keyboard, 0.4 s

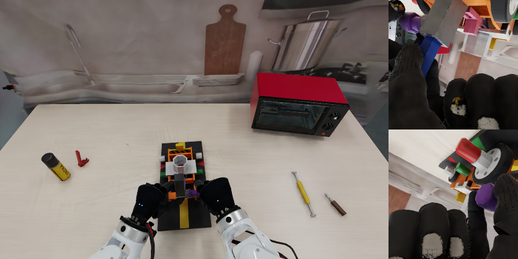R 14 609 300, -47 83 30, 8 38 -92, 22, tips -3 -138 192, 2 -172 187, -4 -127 90, 6 -125 86, 10 -127 69. L -42 562 277, 85 46 27, -8 -38 92, 9, tips -14 149 186, -14 161 176, -11 134 94, -1 132 79, 10 126 67. Camera 699, -1 73 68, 100 2 0

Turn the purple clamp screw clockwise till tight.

R> k16 l1 x22 L> x9
